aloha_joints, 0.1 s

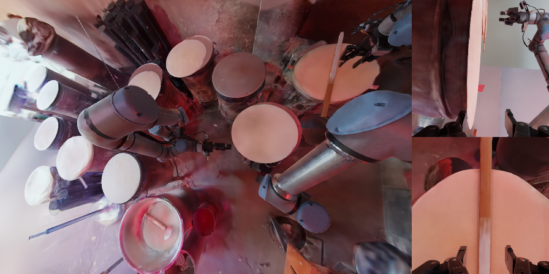R joints 87 -50 60 -100 -90 -13, 765 -357 925, 0 0 -100, -18 98 0, 53. L joints -39 -71 152 -78 23 -96, 108 -17 843, 46 -89 -3, 7 1 100, 53. Camera 46 -82 1595, 6 30 -95, 48 -84 -24
[-0.679, -1.235, 2.661, -1.365, 0.406, -1.683, 0.60, 1.522, -0.873, 1.052, -1.746, -1.569, -0.220, 0.60]

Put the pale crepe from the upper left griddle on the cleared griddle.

[-0.683, -1.242, 2.663, -1.356, 0.403, -1.692, 0.60, 1.522, -0.873, 1.052, -1.746, -1.569, -0.220, 0.60]
